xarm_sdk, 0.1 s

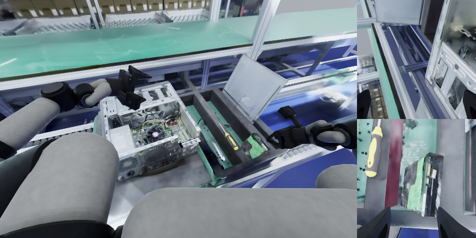R 416 -322 216, 50 28 -82, 38 -92 -9, 45. L 517 184 383, 56 -72 -41, -25 32 -91, 89. Base. Camera 63 62 693, 69 0 -72, 0 -100 0
right.set_servo_cartesian([415.8, -321.5, 216.3, -174.0, -34.5, 19.1])
right.set_gripper_position(422)
left.set_servo_cartesian([517.0, 184.0, 383.2, -114.0, 0.0, -142.3])
left.set_gripper_position(839)
base.move(0.0, 0.0, 0.0)

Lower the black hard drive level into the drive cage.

right.set_servo_cartesian([420.1, -323.7, 199.1, -166.0, -31.1, 14.0])
right.set_gripper_position(428)
left.set_servo_cartesian([516.8, 183.8, 383.2, -114.0, 0.0, -142.3])
